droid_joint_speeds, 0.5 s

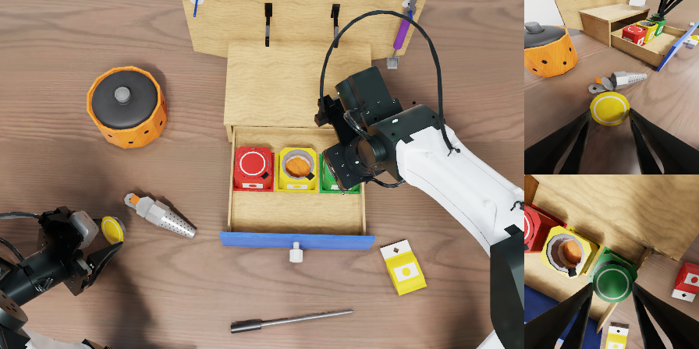R joints 25 102 67 -39 -2 -4, 341 -87 83, 24 15 -96, 48 -88 -2, 51. L joints 49 101 33 -33 59 103, 230 302 50, 60 -62 -50, -72 -70 0, 51. Camera 11 34 915, 35 2 -94, 1 -100 -2

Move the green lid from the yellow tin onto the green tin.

[-0.01, 0.00, -0.05, 0.10, -0.02, -0.02, 0.49, 0.00, 0.00, 0.00, 0.00, 0.00, 0.00, 0.48]
